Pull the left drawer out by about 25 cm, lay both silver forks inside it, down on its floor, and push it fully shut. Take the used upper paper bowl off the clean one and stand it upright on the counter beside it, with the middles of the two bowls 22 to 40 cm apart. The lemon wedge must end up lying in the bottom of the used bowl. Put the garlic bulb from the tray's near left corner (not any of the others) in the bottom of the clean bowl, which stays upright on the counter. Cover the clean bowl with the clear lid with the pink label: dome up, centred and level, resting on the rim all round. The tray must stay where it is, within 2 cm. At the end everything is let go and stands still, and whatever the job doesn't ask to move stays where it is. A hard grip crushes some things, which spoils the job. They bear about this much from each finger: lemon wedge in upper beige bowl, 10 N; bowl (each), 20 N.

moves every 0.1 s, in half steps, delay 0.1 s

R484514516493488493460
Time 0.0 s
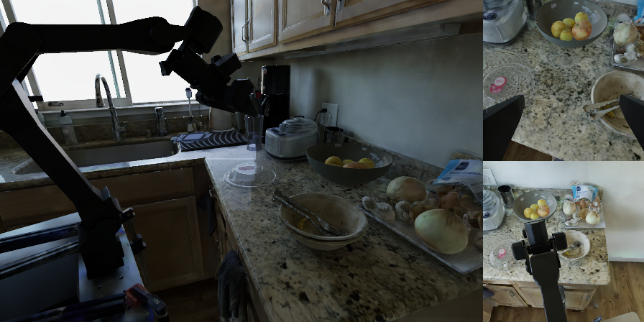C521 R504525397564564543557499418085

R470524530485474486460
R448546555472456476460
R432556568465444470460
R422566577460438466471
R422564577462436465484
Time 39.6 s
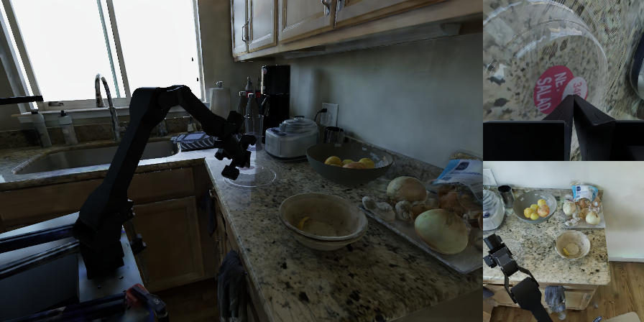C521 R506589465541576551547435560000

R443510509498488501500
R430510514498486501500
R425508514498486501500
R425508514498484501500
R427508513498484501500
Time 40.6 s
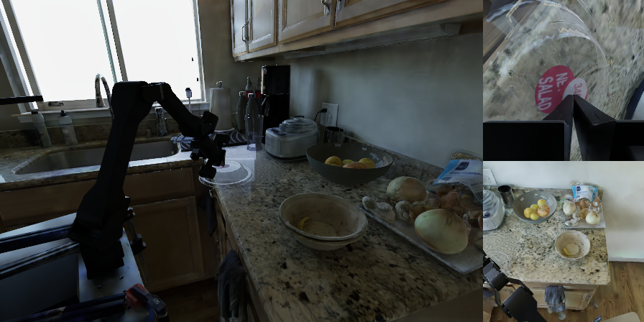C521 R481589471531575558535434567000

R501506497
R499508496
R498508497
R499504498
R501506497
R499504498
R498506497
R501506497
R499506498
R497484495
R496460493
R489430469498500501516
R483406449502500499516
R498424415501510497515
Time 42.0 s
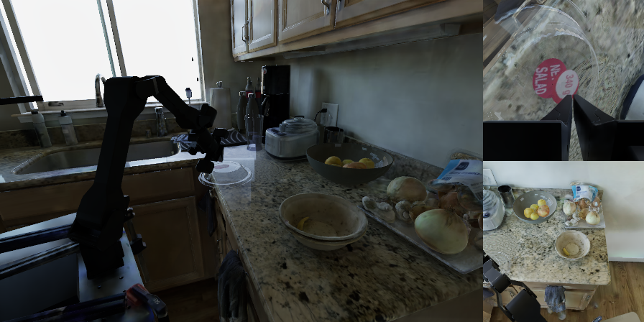C521 R479578465530577556536436568019

R518448394502518496500
R539474379502526496500
R549488375505530497500
R553496375505532497500
R552496373504532495500
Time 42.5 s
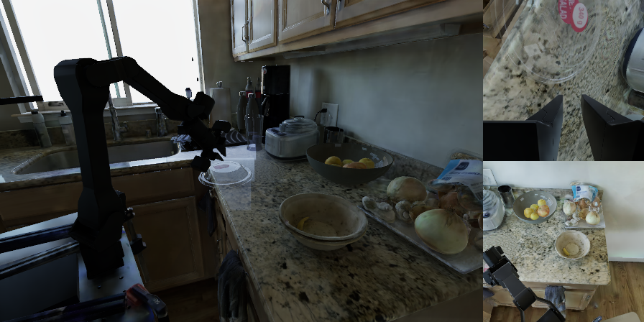C521 R486571439542575551546434559016

R553492375504532495500
R552494373504532495500
R555494374504532495500
R555492374506530494500
R554492372506530494500
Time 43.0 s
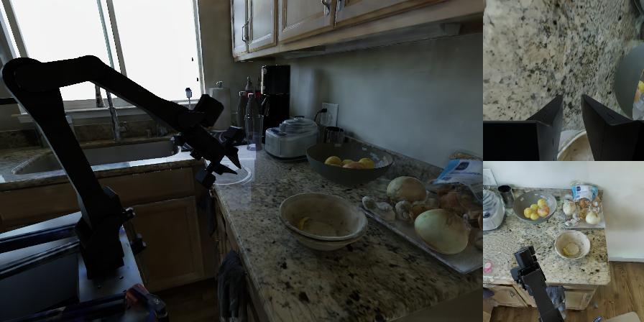C521 R501569404559571538559430540016

R552492373504530495500
R553494375503532493500
R553498375503532493500
R549524397502526496500
R547548420502522496500
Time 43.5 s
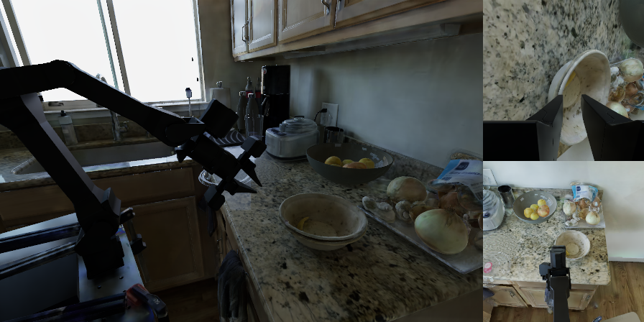C521 R514570374570568523564427522016

R537552451502516499500
R528544467500512500500
R515520487
R505506497
R503496501
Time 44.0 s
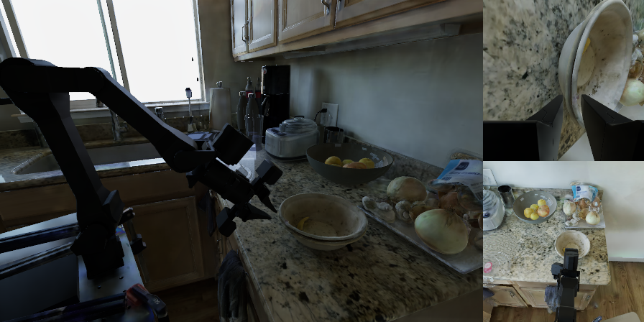C521 R519579367571568517566427516016

hold
R503496501
R503496501
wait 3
R511510502
R525520505
R529522504
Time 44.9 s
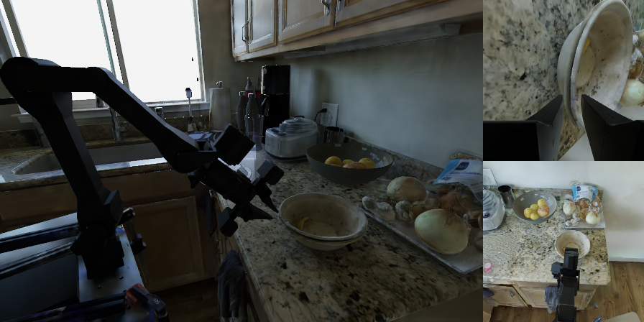C521 R522581367572568517566426516016

R528514505
R522508504
R519504504
R511502502500500500490
R503500501502500499490
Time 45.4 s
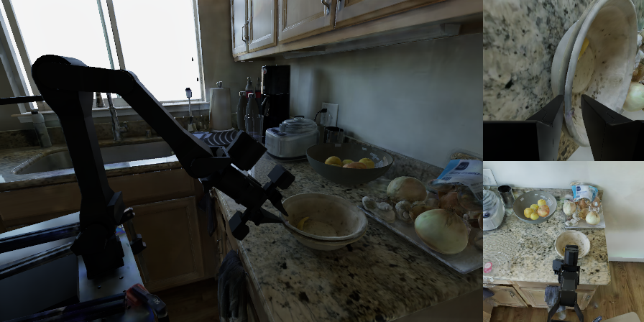C521 R527583368572568517566426516007

hold
hold
hold
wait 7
R500496500501500494500
R500490500502500489500
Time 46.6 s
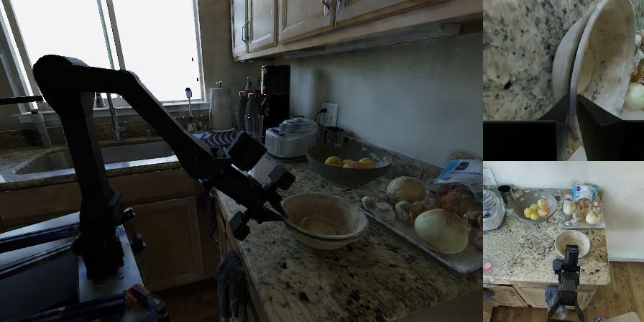C521 R527583368572567518565426516004

R500488500503500486500
R500488500504500485500
R502494499502500489508
R503500501501500494507
R507502503501500497506
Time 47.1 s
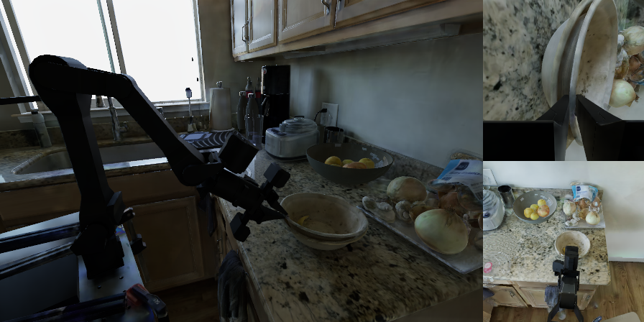C521 R527581368579559519557419514012

R506506501501500497500
R508504502501500494500
R508504502501500494500
R508504502501500494500
R508504502
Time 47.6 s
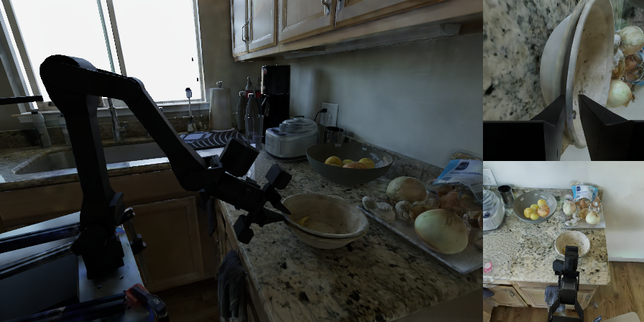C521 R529582369581555520554417513012

R506504501501500497494
R503500501501500497494
hold
hold
hold
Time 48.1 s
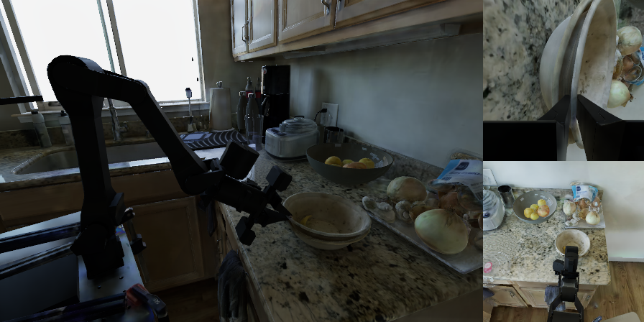C521 R530583369582554520552416513004

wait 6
R500490500501500497496
R500482500502500492500
R500468500502500489500
R498458501504500488507
R500456500503500491500
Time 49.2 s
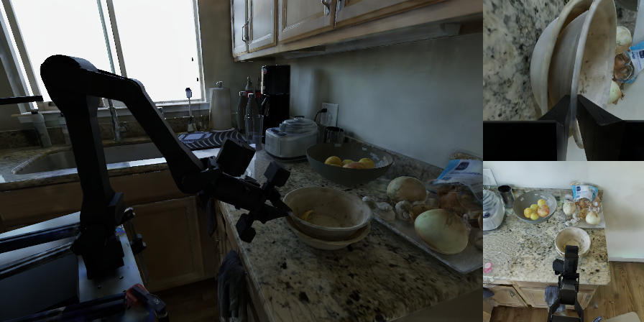C521 R530577369585548521547412512004

R500460500503502491500
R499476503
R500490500
hold
hold
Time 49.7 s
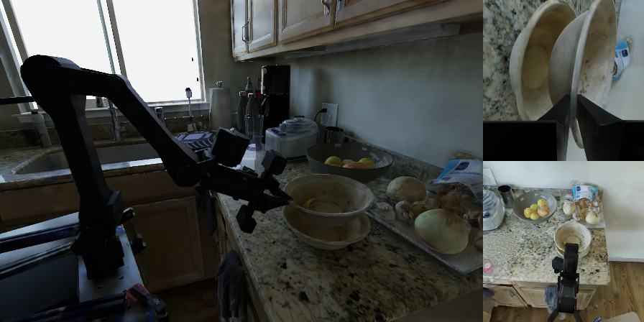C521 R530572369587544521543410510004

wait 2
R498482501499500506500
R498464501498500511500
R490458536497490509500
R480468567497482507500
R469486591499478503500
R467492597500476500500
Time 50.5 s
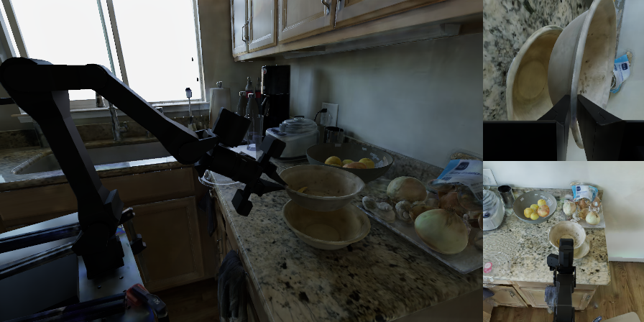C521 R526565380581551528548414517004

R466498600500476500500
R467498602500474500500
R467496602500474500500
R466496600502476499500
R467504597502476499500
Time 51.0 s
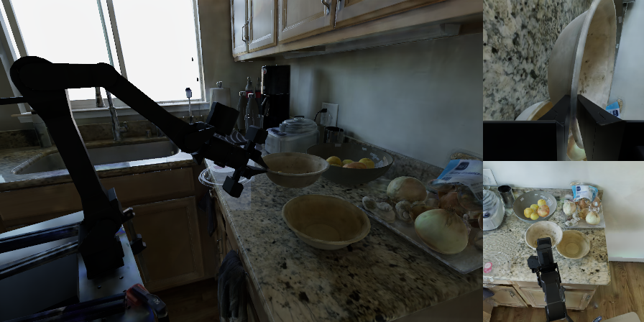C521 R517565405573551546543414527004

R469512593502476499500
R482536563501484497500
R492556534502492496500
R498570508
R499566503503500498500
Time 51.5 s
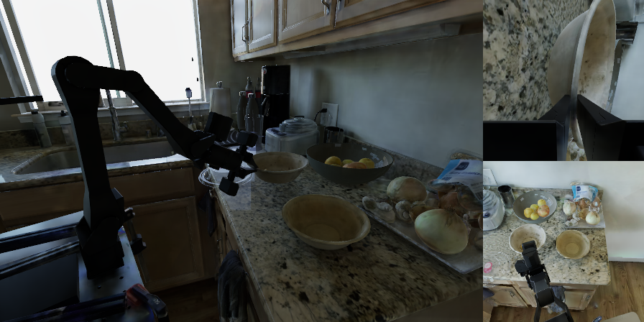C521 R512576419568549555539413531004

R501550502
R501538502498500501500
R501528502
R502526499
R500516500498500501516
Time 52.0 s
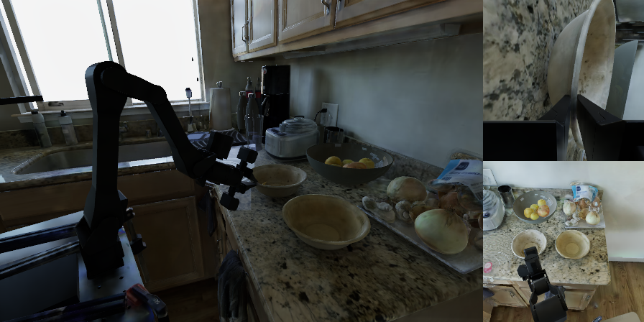C521 R512585419568550554539413531004

R500504500498500501516
R503498501500500500511
hold
hold
hold
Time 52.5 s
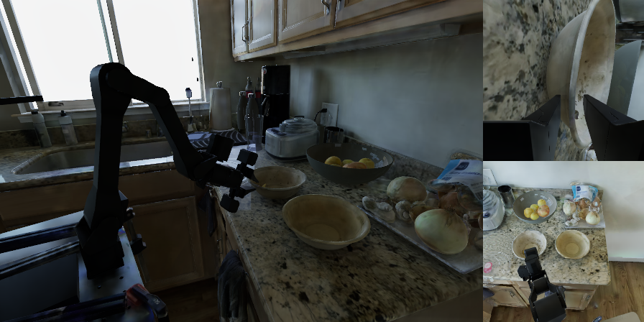C521 R512586419568550554539413531020

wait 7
R484492487
R469484475501502502500
R473456475504510509500
R487426487507516517500
R520404484520530525500
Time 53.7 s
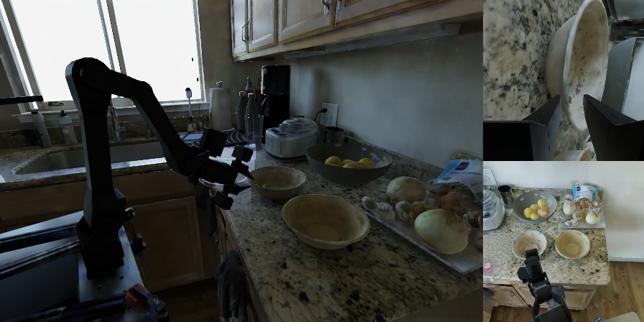C521 R508578415568553552545415527020

R545402474528542531500
R587438458538552532540
R620474448545558530540
R634498441546560529540
R633494444545560527532
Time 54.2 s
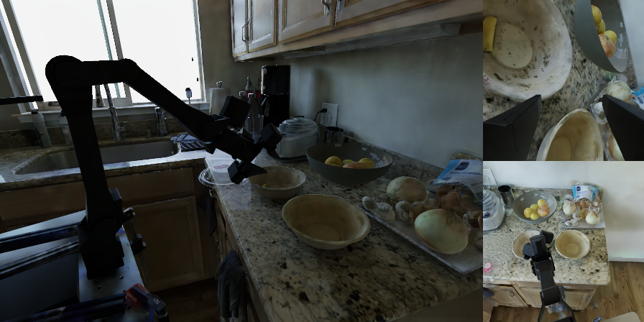C521 R528565407573556539566427482061

R632498445545560527518
R631498448545560527505
R630512453542558523500
R630520456540558516500
R619536465536554510500
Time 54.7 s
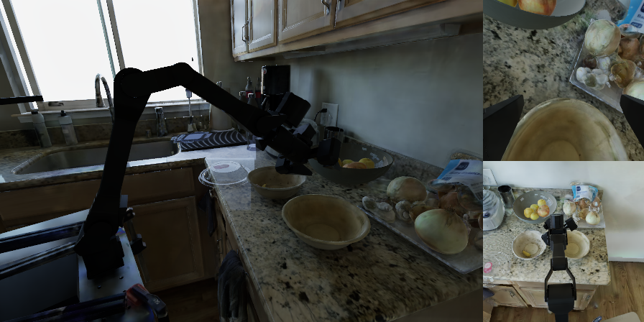C521 R564568393576562519551462423086

R614544472531548506500
R586538481522538504500
R563528486517528503500
R529514493508514502500
R509504499
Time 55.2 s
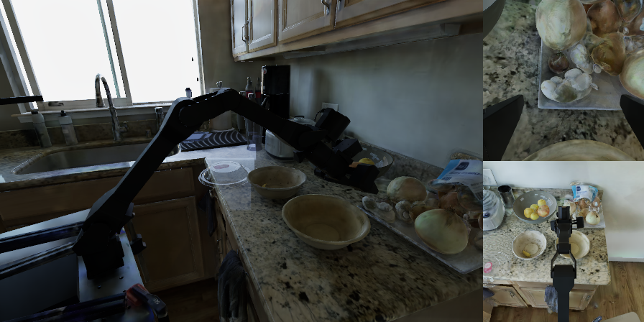C521 R582576389578563507526479406086

hold
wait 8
R518516502
R537532501
R546540503
R546542503
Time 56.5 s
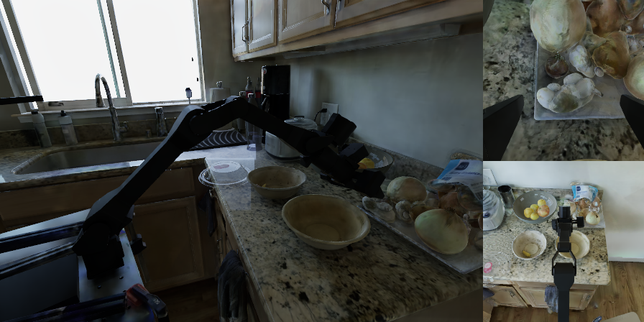C521 R588582389578563506525479405086

R539534505
R535526505
R528524503
R527522504
R516514502500500500494
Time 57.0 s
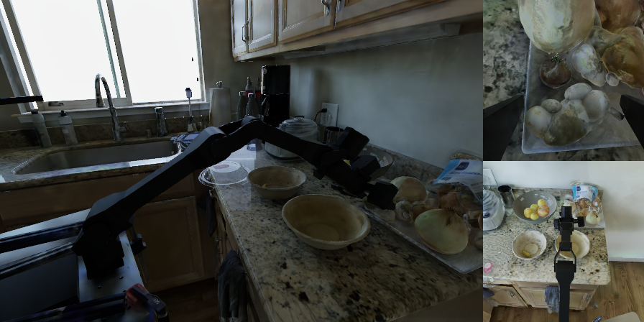C521 R596589390578563507525479405086

R507506500500500500494
R501502502500498500488
R500502500500500500488
R498500501500500500488
R500500500500500500488
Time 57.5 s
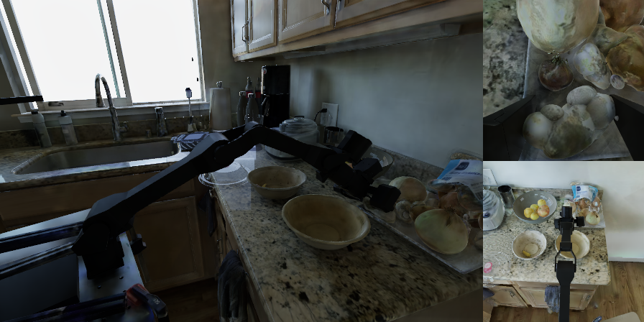C521 R597590390578563507526479406064

R500502500500500500494
R500498500500500500488
R500500500500500500488
R500498500499500498494
R500500500500500500488
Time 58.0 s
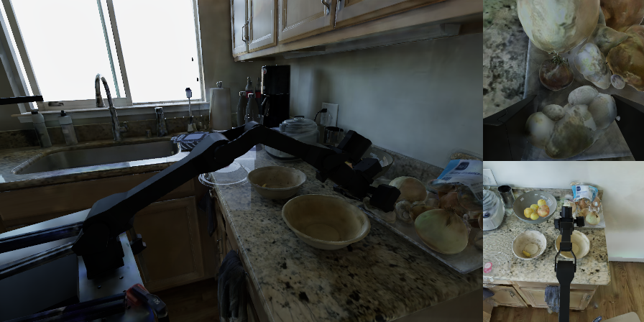C521 R597590390578563507526479406061

R500502500500500500494
R500498500500500500494
R500500500500500500494
R501498502500500500504
hold
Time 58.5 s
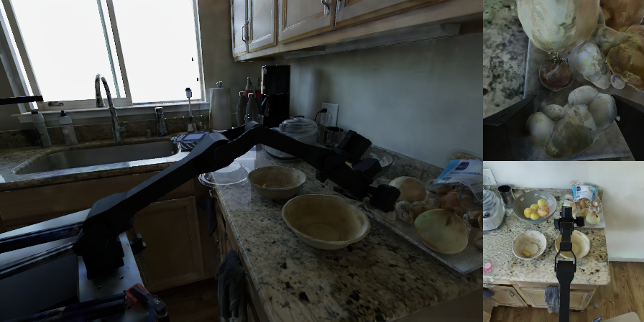C521 R597590390578563507526479406061

hold
hold
hold
R493478500
R483458497
R461428495
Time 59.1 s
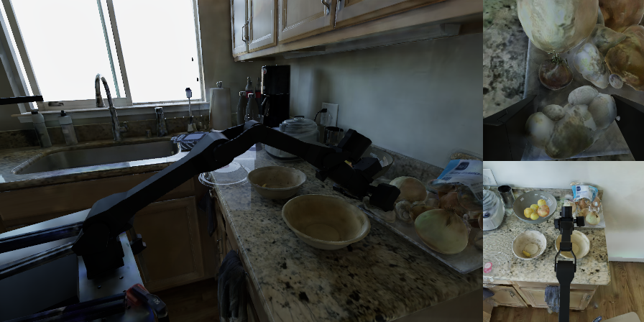C521 R596587390577563507526479406061

R442410493
R412426480499494513500
R390444466497488524500
R379482454493484536500
R380506448491482544500
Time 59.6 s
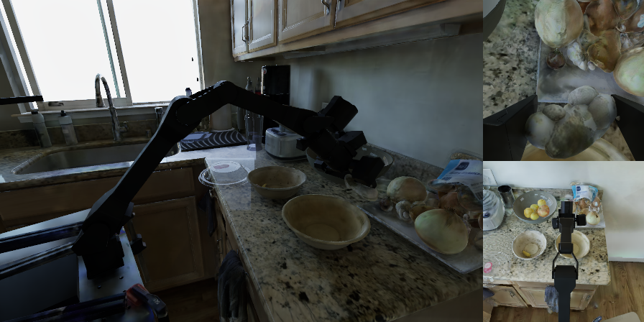C521 R577570386570571510532481407061

R408514461493484536500
R435510472495488525500
R469504487498494511500
R491500497
hold
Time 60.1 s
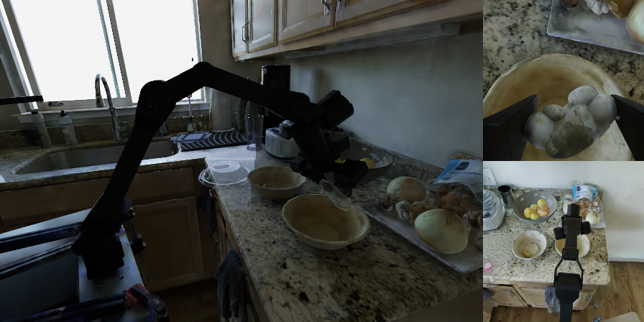C521 R560571378551585512546485412061

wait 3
R500522500499500503500
R500546500499500506500
R499566498498500508500
R499572498498500508500
R499568498499502506500
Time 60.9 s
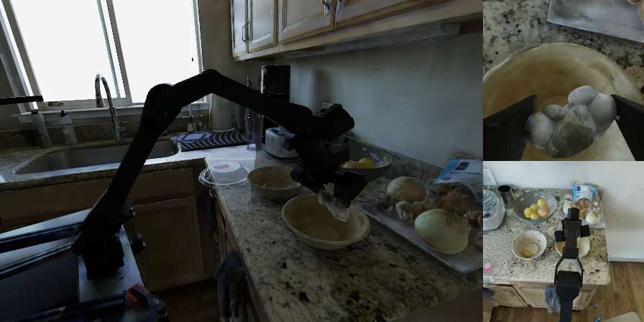C521 R559580378548587511546486412061

R500562500499502506500
R500546500
R502532499
R499516498500500500525
R499508498500500500525
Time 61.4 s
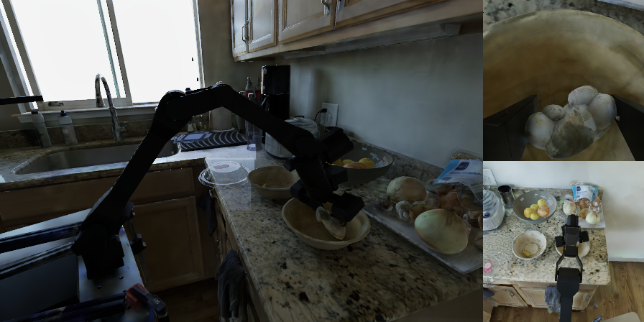C521 R559592378546588511546487412065

R499504498501500502517
hold
hold
hold
hold
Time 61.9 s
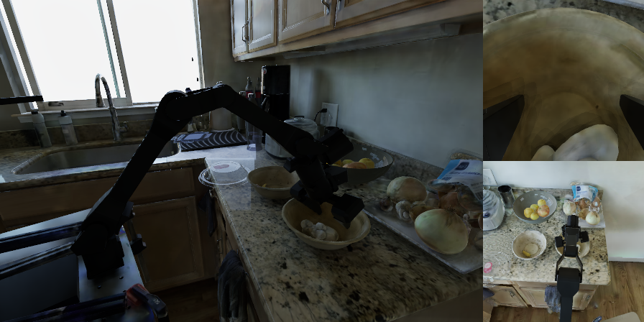C521 R559592378545588511546487412085

hold
hold
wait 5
R492476498
R483456497
R469424494
